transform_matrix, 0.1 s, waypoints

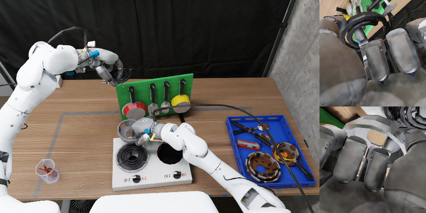R 499 86 120, 2 22 -98, -94 -33 -10, 4, tips -56 -156 227, -53 -167 227, -30 -144 134, -9 -147 130, 10 -154 122. L 573 131 405, -3 -13 -99, 98 -21 0, 15, tips -57 156 221, -58 182 223, -30 153 127, -9 155 123, 10 161 115. Camera -88 3 1013, 66 -3 -75, -4 -100 0
right matrix: 0.341 -0.940 0.025 0.499 -0.920 -0.328 0.216 0.086 -0.194 -0.096 -0.976 0.120; gripper: 0.004; thumb: -0.056 -0.156 0.227; index: -0.053 -0.167 0.227; middle: -0.030 -0.144 0.134; ring: -0.009 -0.147 0.130; little: 0.010 -0.154 0.122
left matrix: 0.204 0.979 -0.028 0.573 0.970 -0.206 -0.131 0.131 -0.134 0.000 -0.991 0.405; gripper: 0.015; thumb: -0.057 0.156 0.221; index: -0.058 0.182 0.223; middle: -0.030 0.153 0.127; ring: -0.009 0.155 0.123; little: 0.010 0.161 0.115

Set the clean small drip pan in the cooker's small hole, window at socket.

right matrix: 0.374 -0.927 0.023 0.473 -0.908 -0.361 0.211 0.024 -0.187 -0.100 -0.977 0.119; gripper: 0.000
left matrix: 0.203 0.979 -0.027 0.573 0.970 -0.204 -0.129 0.131 -0.132 0.000 -0.991 0.406; gripper: 0.000; thumb: -0.058 0.156 0.221; ring: -0.009 0.155 0.124
